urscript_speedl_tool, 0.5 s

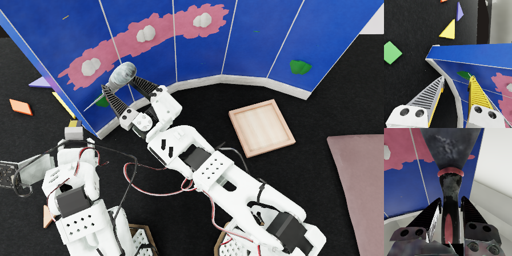R -101 310 206, -71 -24 66, -68 0 -73, 21. L -180 409 175, -31 62 72, 9 -74 67, 28. Camera 573, 2 91 42, 100 -2 0

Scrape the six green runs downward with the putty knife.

speedl(in_tool([0.010, 0.001, 0.021, 0.00, -0.02, 0.00]), a=5) # right
rq_move(255) # right
speedl(in_tool([0.000, 0.000, 0.000, 0.00, 0.00, 0.00]), a=5) # left
rq_move(190) # left
